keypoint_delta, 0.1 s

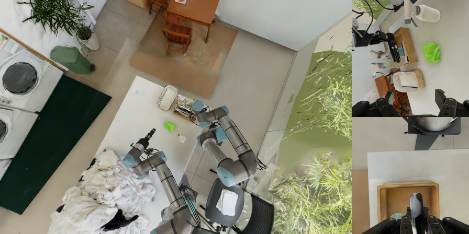R 154 1422 252, 0 100 0, -44 0 -90, 22. L -173 1246 76, 36 69 63, -52 70 -48, 74. Camera 1551, 0 99 15, 100 0 0

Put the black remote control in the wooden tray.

R501505501490499482509499521 L500500500498503498503497502
